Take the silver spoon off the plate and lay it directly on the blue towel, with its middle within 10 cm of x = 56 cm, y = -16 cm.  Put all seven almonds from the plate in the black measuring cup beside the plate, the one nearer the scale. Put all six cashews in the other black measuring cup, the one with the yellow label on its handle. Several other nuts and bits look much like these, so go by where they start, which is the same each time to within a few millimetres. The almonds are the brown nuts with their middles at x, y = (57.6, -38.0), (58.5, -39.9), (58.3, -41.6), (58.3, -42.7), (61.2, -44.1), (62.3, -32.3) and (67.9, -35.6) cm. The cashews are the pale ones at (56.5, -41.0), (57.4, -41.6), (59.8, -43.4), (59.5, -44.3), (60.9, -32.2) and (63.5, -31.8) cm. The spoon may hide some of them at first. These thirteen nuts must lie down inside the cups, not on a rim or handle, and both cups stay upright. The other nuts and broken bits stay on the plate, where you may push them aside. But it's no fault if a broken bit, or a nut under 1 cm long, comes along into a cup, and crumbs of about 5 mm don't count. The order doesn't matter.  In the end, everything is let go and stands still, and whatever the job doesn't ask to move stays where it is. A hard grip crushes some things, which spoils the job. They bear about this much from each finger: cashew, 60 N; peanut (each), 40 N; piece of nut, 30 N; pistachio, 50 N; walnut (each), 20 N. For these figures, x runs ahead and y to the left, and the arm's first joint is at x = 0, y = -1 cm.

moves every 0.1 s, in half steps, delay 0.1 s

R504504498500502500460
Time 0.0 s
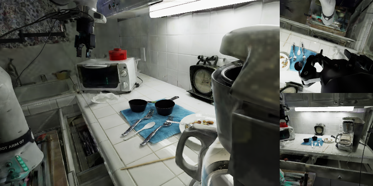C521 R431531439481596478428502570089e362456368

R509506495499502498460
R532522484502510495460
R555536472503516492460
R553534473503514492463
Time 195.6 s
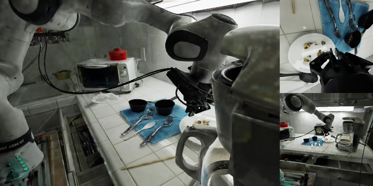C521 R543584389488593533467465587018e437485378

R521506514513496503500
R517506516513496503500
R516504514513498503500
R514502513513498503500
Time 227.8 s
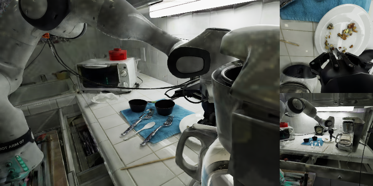C521 R555596363505600503583495555019e440490380

R498512501
R498516501
R498514501
R497512499
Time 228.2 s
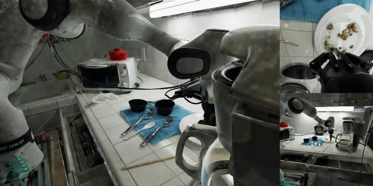C521 R555596364505600503583495555019e441490380

R496512497500500500481
R496514497500500500481
R496512497501500502485
R495510498501500502493
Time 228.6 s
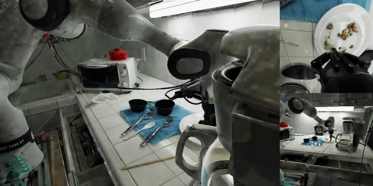C521 R555596364505600503583494555007e441490380

R495510498499500503493
R495510498498500501493
R495506498
R495502498
R495484498
R495464498
R495442498
R493424499
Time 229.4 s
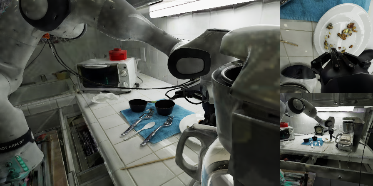C521 R556595364506600503583493555007e440490380

R486428498
R478438496499500507493
R476458492497500508493
R476474492497500508493
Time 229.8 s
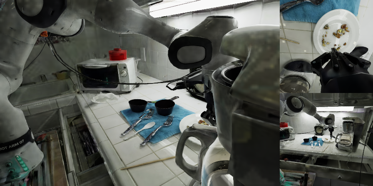C521 R558587364508600505583491555007e439488380

R476484492495500507493
R476486492495500507493
R476486492495500507493
R476486492495500507493
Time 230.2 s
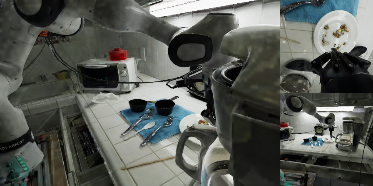C521 R558587364507600505583491555007e439487379

R478486493496500506493
R485488497
R490492498
R494498501
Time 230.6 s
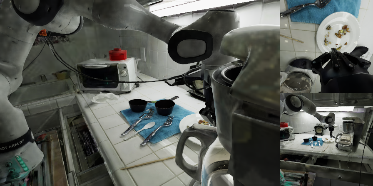C521 R555585363505600504583494556007e438486379

R496504502
R496506502
R498504501
hold
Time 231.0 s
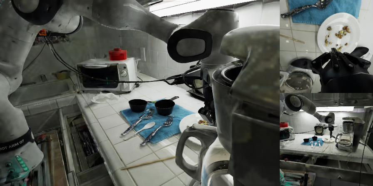C521 R555585363504600503583495556007e438486380

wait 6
R498494505
R497486511
R482480536498502501493
R467474559
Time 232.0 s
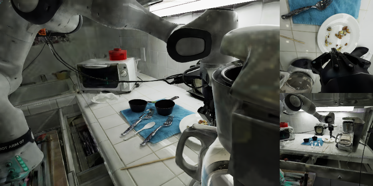C521 R554584364504600503583495555007e437485380

R467480558
R459486564
R454494564
R451498570
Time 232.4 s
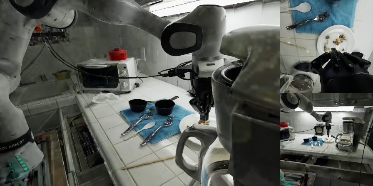C521 R550581374503600503584496555007e433481383

R447500576498502501493
R447498581
R447498581
R463498555
